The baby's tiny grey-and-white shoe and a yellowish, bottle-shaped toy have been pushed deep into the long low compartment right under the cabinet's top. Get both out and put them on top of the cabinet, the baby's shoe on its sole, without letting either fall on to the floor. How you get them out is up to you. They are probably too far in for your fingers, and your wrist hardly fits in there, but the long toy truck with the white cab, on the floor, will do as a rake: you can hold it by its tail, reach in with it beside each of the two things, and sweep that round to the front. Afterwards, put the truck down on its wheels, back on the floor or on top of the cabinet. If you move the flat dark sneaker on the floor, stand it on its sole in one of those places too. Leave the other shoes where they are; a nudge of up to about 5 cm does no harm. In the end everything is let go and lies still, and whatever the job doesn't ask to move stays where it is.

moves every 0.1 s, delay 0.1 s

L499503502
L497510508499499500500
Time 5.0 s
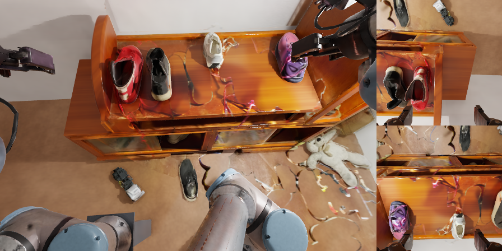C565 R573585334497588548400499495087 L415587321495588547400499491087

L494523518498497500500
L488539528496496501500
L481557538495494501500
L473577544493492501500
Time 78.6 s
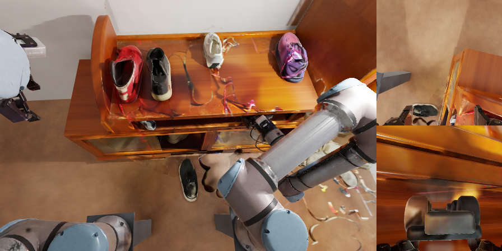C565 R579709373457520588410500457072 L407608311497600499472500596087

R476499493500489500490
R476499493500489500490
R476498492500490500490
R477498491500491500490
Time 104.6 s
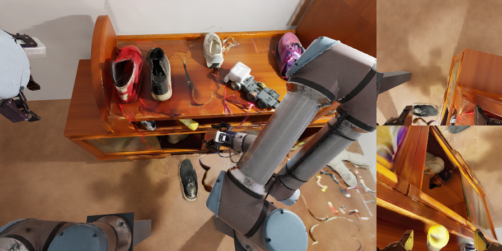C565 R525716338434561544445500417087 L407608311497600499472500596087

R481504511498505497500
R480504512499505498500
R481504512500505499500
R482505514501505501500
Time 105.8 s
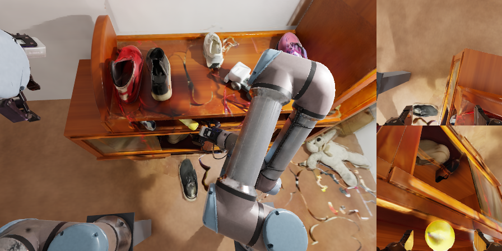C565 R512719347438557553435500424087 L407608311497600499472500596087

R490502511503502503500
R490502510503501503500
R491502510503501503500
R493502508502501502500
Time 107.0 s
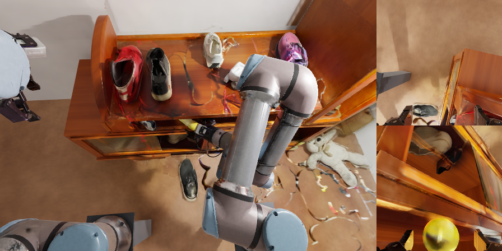C565 R507720352436551558433500426087 L407608311497600499472500596087

R497501505
R497501504
R498500503
R499500502
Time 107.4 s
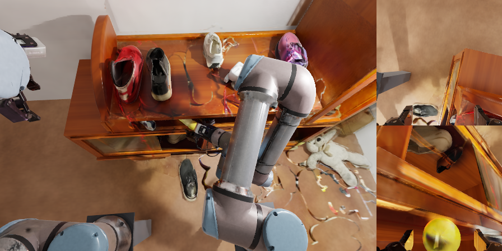C565 R506720353436551558433500426087 L407608311497600499472500596087

hold
hold
R500500501501500500460
R500500500501500500460
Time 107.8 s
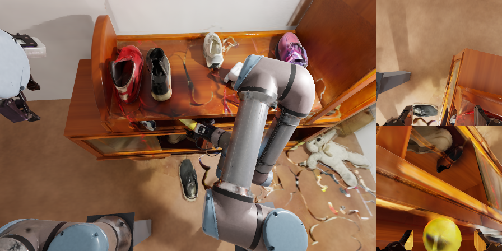C565 R506720354436550558433500426087 L407608311497600499472500596087

R500500500500500500460
hold
R500500500500500500460
R500500500500500500460
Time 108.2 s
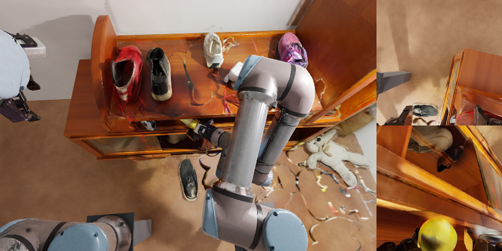C565 R506720354436550558433500426063 L407608311497600499472500596087

R500500500500500500460
R500500500500500500460
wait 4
R500498500
R500496500
R500493500
R500491500
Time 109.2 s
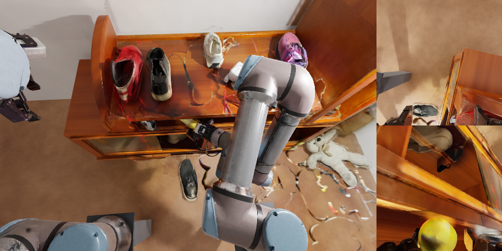C565 R506720354436550558433500426063 L407608311497600499472500596087

R500492500
R500495500
R500497500
hold
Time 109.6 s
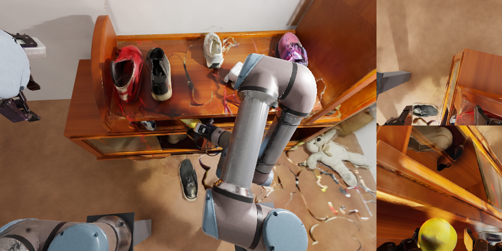C565 R506718354436550558433500426063 L407608311497600499472500596087

hold
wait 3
R501499494500496500490
R502498488501492501490
R503496483501489501490
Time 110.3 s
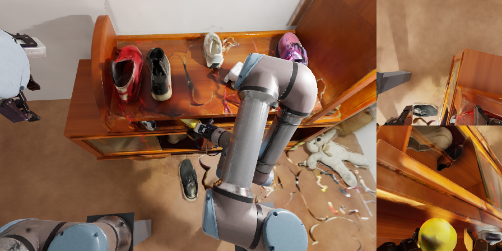C565 R506718353435550558434500425063 L407608311497600499472500596087

R504495479502487502490
R504495477502486502490
R504494477502486502490
R504494477501486502490
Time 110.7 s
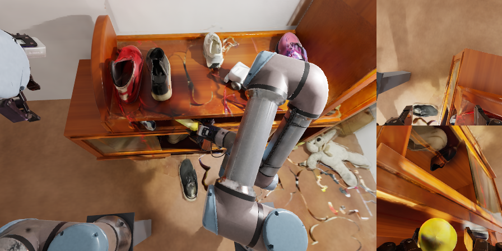C565 R506717349429549551442500419063 L407608311497600499472500596087

R504493477501486502490
R504493479501487502490
R503493478501486502490
R503492478501486502490
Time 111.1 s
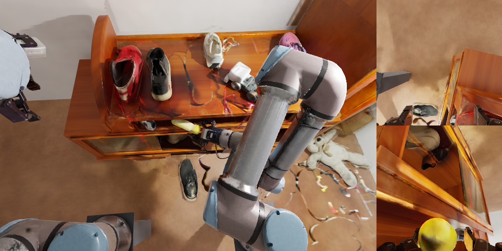C565 R508716343423547543451500413063 L407608311497600499472500596087

R503493481501488501490
R503492480501488501490
R503492480500487501490
R502493482500489500490
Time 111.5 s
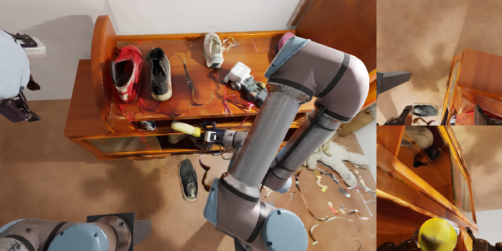C565 R508714338418546534461500408063 L407608311497600499472500596087

R502492482500488500490
R502490481500487499490
R502489481500487499490
R502487482500487498490
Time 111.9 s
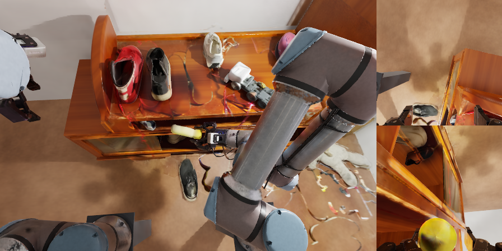C565 R509712334415546526471500404063 L407608311497600499472500596087

R501484483499487497490
R501483484499487496490
R500481488499489494490
R499479491499490493490
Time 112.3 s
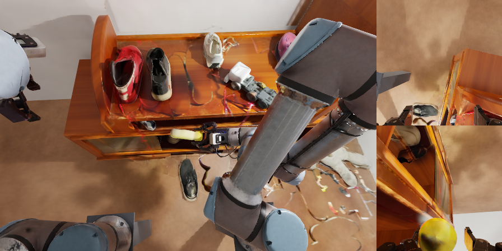C565 R509709330414548516481500402063 L407608311497600499472500596087

R498478495499492492490
R499477498499493492490
R500477500499494493490
R500477501499495494490
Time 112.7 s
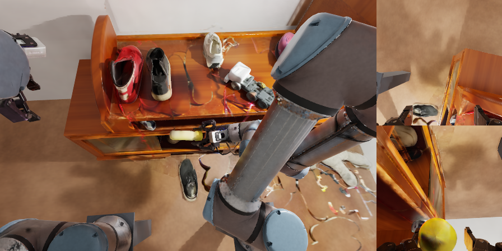C565 R509704328416553510488500401063 L407608311497600499472500596087

R501477501500496496490
R502476502500497497490
R503476502500497498490
R504476503
